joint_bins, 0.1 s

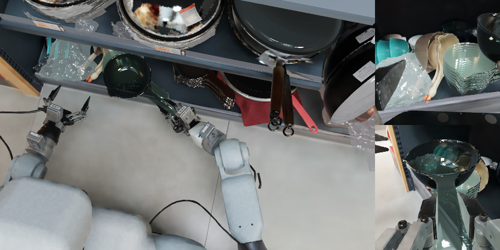R joints -65 46 15 108 30 -13 -41, 447 -63 241, 45 85 -29, 88 -47 0, 24. L joints 101 -73 -33 -129 -13 13 1, 427 217 240, 96 -14 -24, -15 -99 -2, 101. Camera 90 -231 1524, 23 5 -97, 22 -98 0

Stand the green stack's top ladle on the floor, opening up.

103 120 141 140 130 135 132 0 128 128 128 128 128 128 128 255
